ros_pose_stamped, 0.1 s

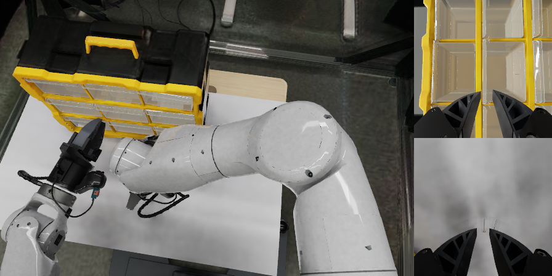R 290 163 41, 4 16 -99, -97 26 0, 18. L 379 261 195, 98 -22 0, 0 0 -100, 27. Camera 125 -34 844, 37 6 -93, 17 -99 0
right_pose: {position: {x: 0.2905, y: 0.1633, z: 0.0410}, orientation: {x: -0.607, y: 0.791, z: 0.051, w: 0.067}}
right_gripper: {position: 0.0182}
left_pose: {position: {x: 0.3791, y: 0.2613, z: 0.1948}, orientation: {x: -0.441, y: 0.552, z: -0.553, w: 0.442}}
left_gripper: {position: 0.0265}

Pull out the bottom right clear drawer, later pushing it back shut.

right_pose: {position: {x: 0.2911, y: 0.1676, z: 0.0185}, orientation: {x: -0.610, y: 0.788, z: 0.051, w: 0.067}}
right_gripper: {position: 0.0193}
left_pose: {position: {x: 0.3792, y: 0.2613, z: 0.1948}, orientation: {x: -0.441, y: 0.552, z: -0.553, w: 0.442}}
left_gripper: {position: 0.0278}
